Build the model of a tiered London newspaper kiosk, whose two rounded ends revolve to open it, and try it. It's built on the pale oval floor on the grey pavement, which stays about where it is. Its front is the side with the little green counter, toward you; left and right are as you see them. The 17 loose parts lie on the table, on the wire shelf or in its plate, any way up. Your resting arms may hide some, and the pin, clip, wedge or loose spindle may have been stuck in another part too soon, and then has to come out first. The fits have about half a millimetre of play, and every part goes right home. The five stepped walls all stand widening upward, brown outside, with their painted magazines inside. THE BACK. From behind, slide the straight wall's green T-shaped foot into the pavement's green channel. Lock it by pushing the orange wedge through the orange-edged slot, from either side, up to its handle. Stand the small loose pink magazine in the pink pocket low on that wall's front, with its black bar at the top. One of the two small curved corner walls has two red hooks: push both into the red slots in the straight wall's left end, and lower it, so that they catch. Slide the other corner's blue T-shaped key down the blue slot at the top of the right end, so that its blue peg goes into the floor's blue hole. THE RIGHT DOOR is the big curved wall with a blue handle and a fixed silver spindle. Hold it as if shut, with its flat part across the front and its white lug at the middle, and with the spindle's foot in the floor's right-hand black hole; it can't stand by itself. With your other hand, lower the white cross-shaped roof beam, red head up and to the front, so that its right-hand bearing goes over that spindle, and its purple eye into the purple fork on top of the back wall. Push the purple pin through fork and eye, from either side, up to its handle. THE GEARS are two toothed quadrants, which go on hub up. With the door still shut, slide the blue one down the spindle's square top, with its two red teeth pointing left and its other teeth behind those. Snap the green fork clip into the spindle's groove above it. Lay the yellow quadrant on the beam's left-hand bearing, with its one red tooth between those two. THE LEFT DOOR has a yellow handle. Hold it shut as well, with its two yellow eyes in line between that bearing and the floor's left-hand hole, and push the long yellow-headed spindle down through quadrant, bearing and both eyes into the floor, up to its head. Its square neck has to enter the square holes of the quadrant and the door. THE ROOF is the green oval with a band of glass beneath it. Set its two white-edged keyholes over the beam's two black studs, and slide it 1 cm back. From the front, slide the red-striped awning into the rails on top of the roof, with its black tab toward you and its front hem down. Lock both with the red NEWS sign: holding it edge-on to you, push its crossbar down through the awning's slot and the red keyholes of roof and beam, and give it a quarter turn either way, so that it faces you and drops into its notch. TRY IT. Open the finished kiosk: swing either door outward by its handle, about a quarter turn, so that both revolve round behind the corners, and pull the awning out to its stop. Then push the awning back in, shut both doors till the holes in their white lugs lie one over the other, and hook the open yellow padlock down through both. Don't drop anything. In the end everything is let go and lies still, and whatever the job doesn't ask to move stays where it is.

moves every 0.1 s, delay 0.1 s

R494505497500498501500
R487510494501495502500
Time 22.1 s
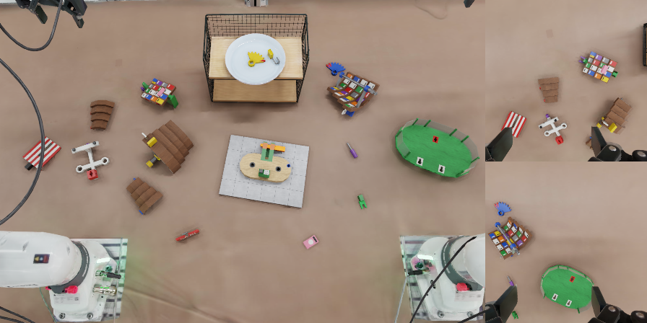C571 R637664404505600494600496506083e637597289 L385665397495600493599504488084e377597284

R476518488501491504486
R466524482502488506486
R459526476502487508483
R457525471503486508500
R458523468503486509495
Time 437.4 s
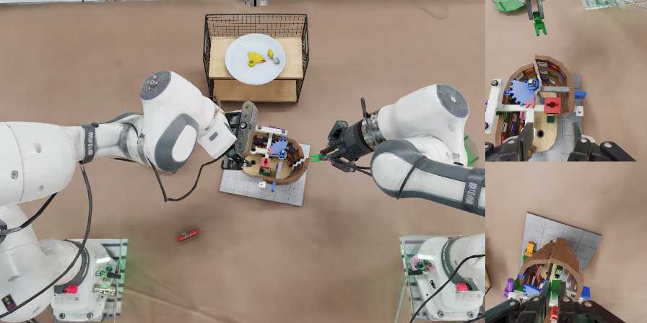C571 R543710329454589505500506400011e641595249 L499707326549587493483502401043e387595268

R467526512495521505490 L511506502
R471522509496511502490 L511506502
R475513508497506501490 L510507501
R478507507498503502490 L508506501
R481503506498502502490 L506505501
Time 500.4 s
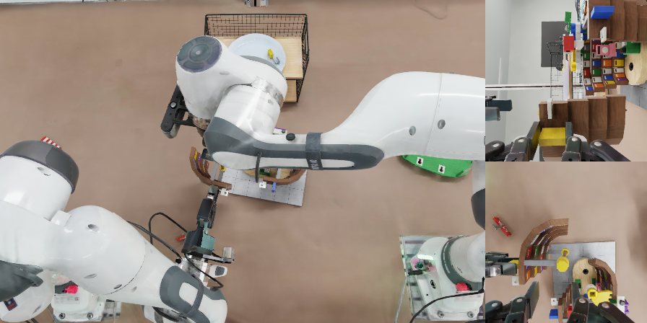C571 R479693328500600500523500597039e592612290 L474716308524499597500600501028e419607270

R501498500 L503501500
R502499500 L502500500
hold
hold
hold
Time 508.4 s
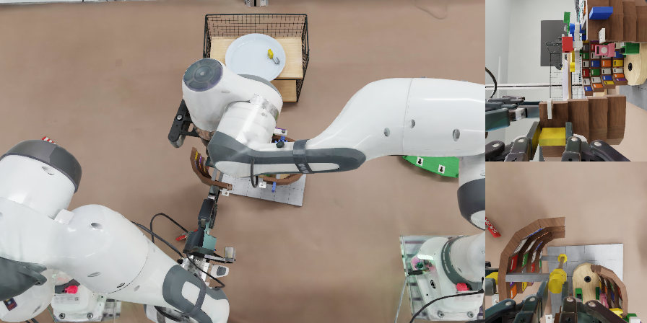C571 R479709328501600499524501597017e590615293 L475716308523499597500600501028e420608271

R499488500
R500487500
R500487500
R500486500
R500485500
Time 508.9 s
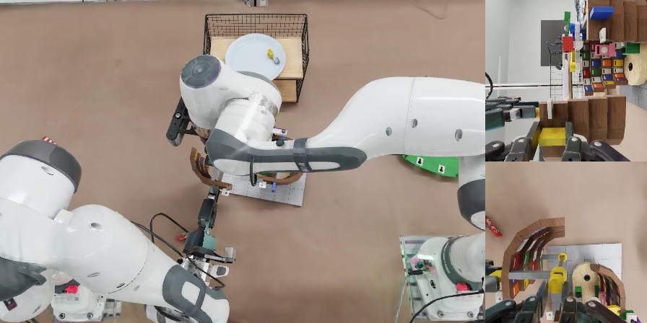C571 R479707329502600499524500597017e589615292 L475716308523499597500600501028e420608271

R500485500
R501484500
R501484500
R501484500
R501483500
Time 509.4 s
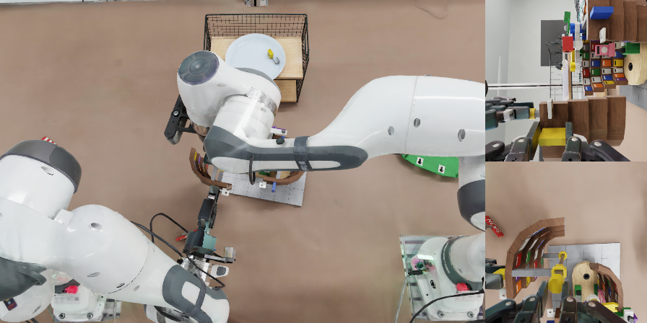C571 R479704329502600499524500597017e589615292 L474716308523499597500600501028e420608271

R502482500
R502482500
R502484500
R502486499
R502487499
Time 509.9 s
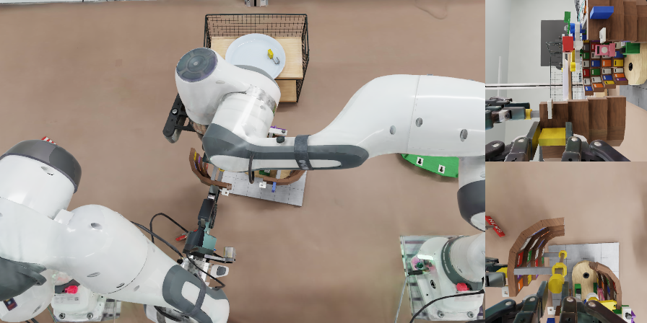C571 R478702329502600499523500597017e589615292 L474716308523499597500600501028e420608271

R502487499
R502488499
R502488499
R502489499
R502490499
R503493499
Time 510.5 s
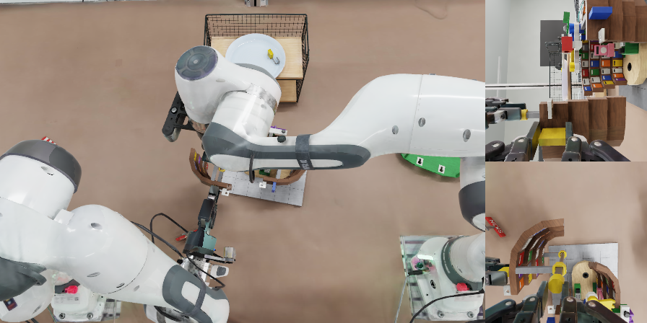C571 R478699329501600500524500597017e590614292 L474717307523500597500600500028e420608271

R504500499 L501498501
R504507498 L501498501
R504510498 L501498501
R504510498 L501498501
R502508499 L501498501
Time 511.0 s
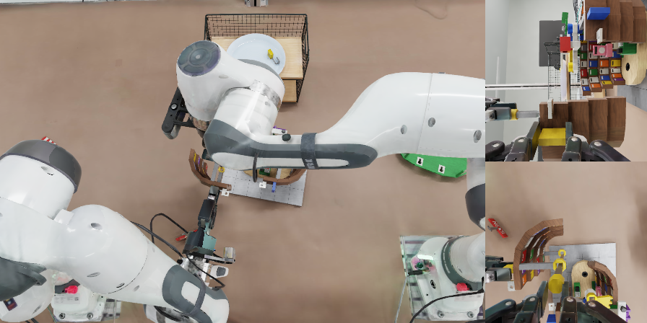C571 R479698329500600500524500597017e591613291 L475717307524500597500600500028e420608271

R501505499 L500498501
R500503499 L499498501
R499502499 L499498501
L499498501
L499498501
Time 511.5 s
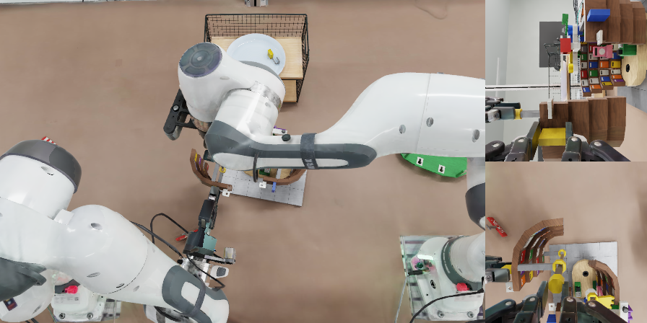C571 R479699329501600500524500597017e591613291 L475717307524500597499600500028e420608271

R499495499 L499498501
R499490500 L499498501
R499480500
R499470501
R500461501
R500456501
R499455500 L500502500
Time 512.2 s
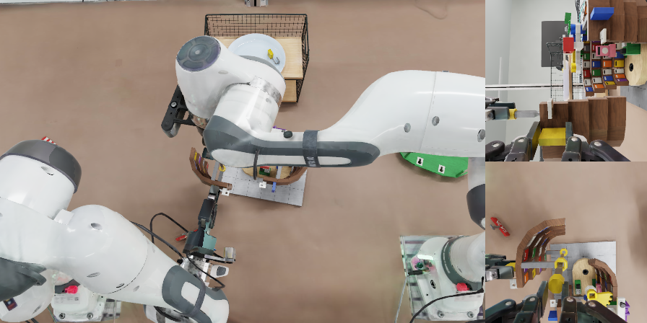C571 R479692329501600499524501597017e591613291 L475716308524499597500600501028e420608271

R499456500 L500502500
R498458501 L500502500
R498459501 L500502500
R498459501 L500502500
R497460501 L500502500
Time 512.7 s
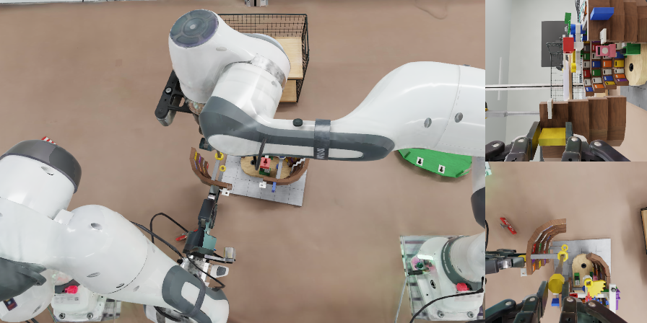C571 R480679329501600499524501597017e592612290 L475716308524499597500600501028e420608271

R496465501 L500502500
R496471500
R494482500
R494490500
R493495500
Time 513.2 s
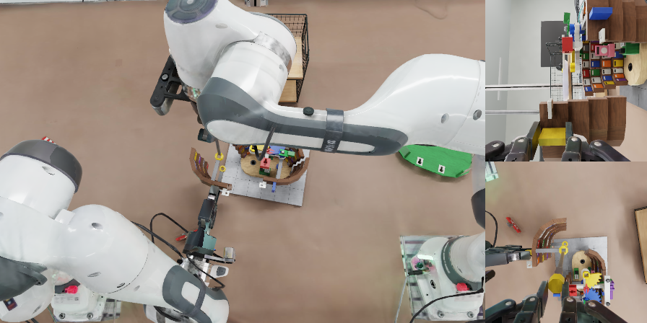C571 R480670329501600499524501597017e592612290 L475716308524499597499600501028e420608271

R494496501
R493496501
R493496501
R493496501
R494497503
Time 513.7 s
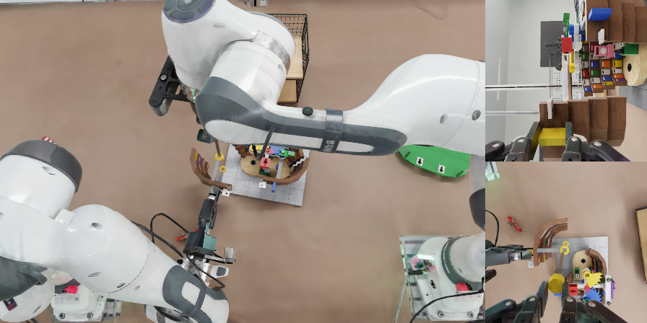C571 R480670328501600499523501597017e591613290 L475716307524499597499600501028e420608271

R497497504
R499498504
R501498502
hold
hold
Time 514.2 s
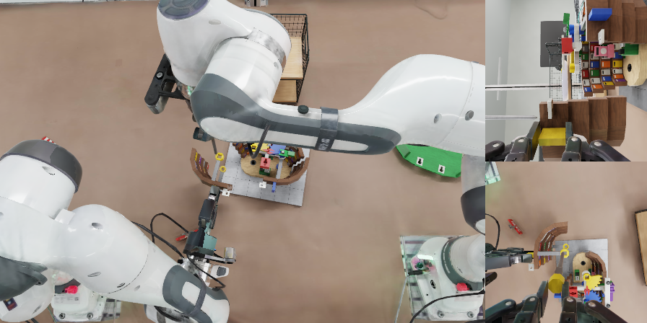C571 R478669329500600499524501597017e590614291 L475716308524499597500600501028e420608271

hold
hold
R502500501
R502500501
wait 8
R507501502 L503503500
R512501504500499500490 L507507500501501500490
R522503507501498500490 L513513500501503500490
R529503509 L519519499502505500490
R534504510501498500490 L524523498503507500490
R536505510 L526524497504507500490
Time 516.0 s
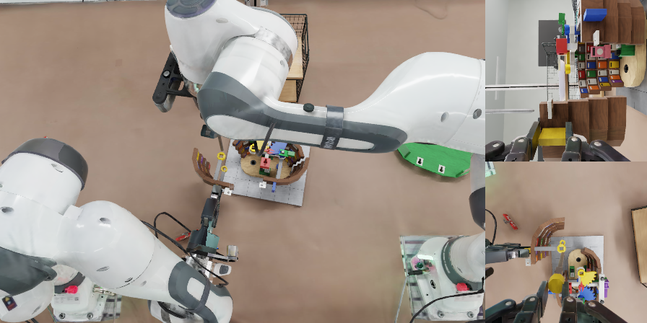C571 R484670332502600500521499598017e593611290 L477720309524500597499600500028e424611273

R534507508500499501490 L525523497504507499490
R531509506500499501490 L525522498503507499490
R528511504 L523519500503506498490
R526512502499499502490 L521515501503505497490
R524513501 L517510501503505497490
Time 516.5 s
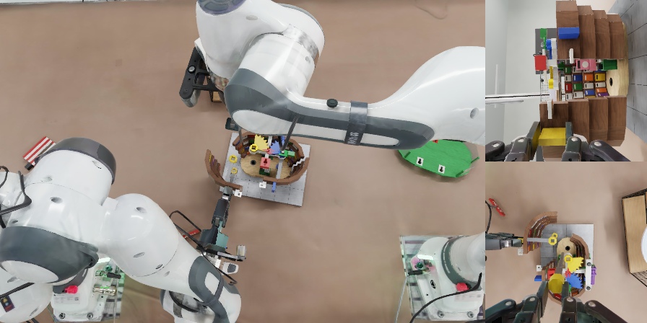C571 R495673337504600503519496598017e601606288 L484728310527500596497600501028e431618276

R523513501499499503490 L515507500503505497490
R518511499499499503490 L511503497503505497490
R514509498498500503490 L509500496503505497490
R508505496498500503490 L508499494503505497490
R503502495498501503490 L508498494503505497490
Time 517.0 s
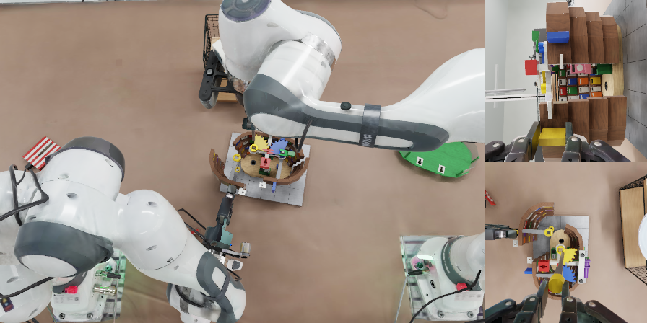C571 R502677339505600504517495598017e606603286 L485731312527500596497600501028e433621278

R500500494498501503490 L508498494503505497490
R499499495498501504490 L508498495503505497490
R498499495498501504490 L505499495502504497490
R498499495497501504490 L503501497501502498490
R499499496498501503490
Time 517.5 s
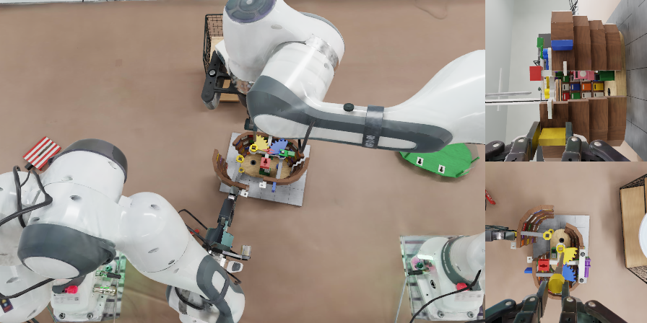C571 R502677339504600504517496598017e607602285 L487730311530498595499600503028e434622277

R500499497
hold
R499500498
hold
hold
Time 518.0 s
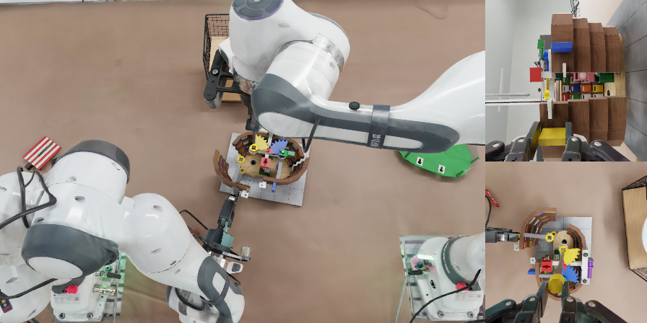C571 R503677338502600502518497598017e608601284 L487730310531497595500600503028e435622277

hold
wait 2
L500501501501501500490
L501502502
L503504504501502501490
L505507505502503501490
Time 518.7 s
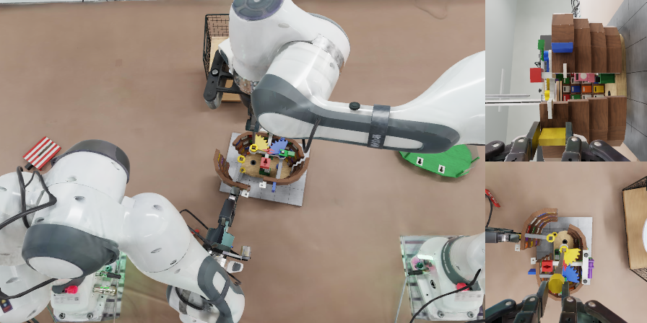C571 R502677338502600502518497598017e608601284 L488730311531497595500600504028e435623277

L506508504502503501490
L505509504
L505507502
L506504501
L505502500
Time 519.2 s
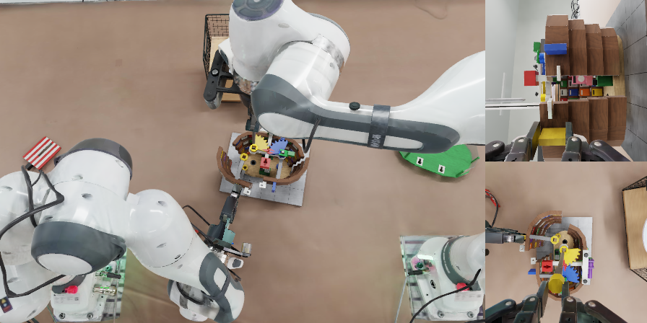C571 R502677338502600502518497598017e608601284 L489732313533496594499600505028e436624279

L505501500
L504501499
L503501499
L502501498
L502502498
L502502498
L502501499
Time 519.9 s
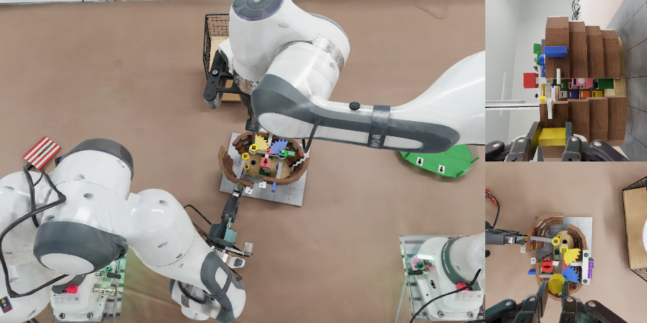C571 R502677338502600502518497598017e608601284 L490732313534495594500600505028e436625279

hold
hold
hold
hold
hold
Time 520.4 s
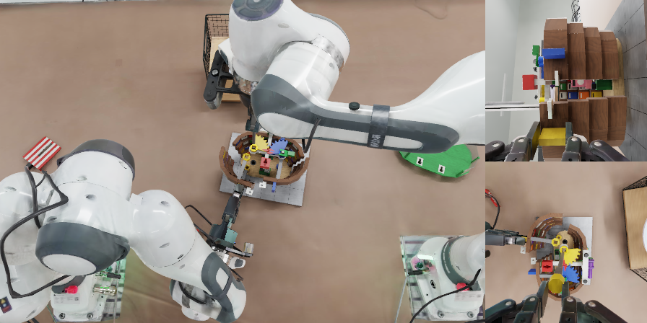C571 R502677338502600502518497598017e608601284 L491733313534495594499600505028e437625279

hold
hold
hold
hold
hold
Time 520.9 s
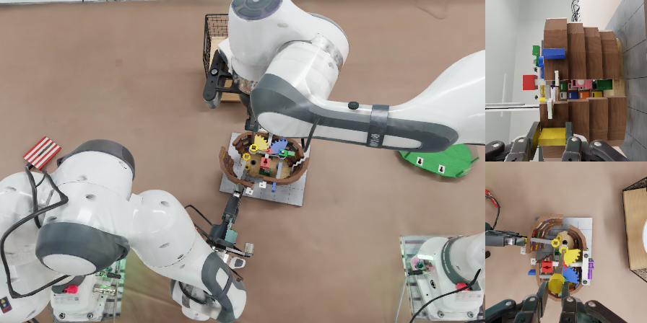C571 R502677338502600502518497598017e608602285 L491733313534495594499600506028e437625279

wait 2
L500500501
L501500502
L502500503
L503500504
L503500504
L503501504
L502501504
L502502503
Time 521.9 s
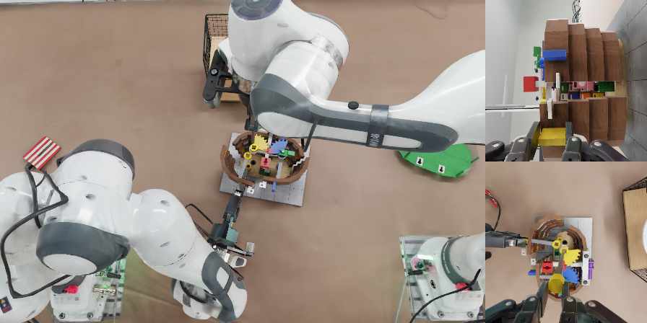C571 R502677338502600502518497598017e608602285 L492732314534494594499600506028e437625279

L501502502
L501502502
L501502502
L501502502
L501502502
L501502502
L501502502
L501502502
L501502501
L501502501
L501502501
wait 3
L501499502
L502499502
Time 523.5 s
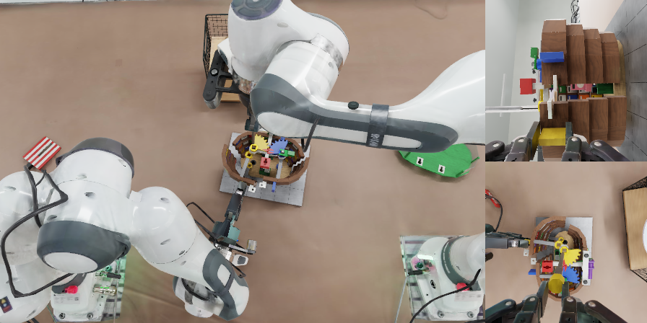C571 R502677338502600502518497598017e608602285 L493733315534495594499600505028e437625279

L503499503
L504499505
L505499505
L505499505
L505499503500497499490
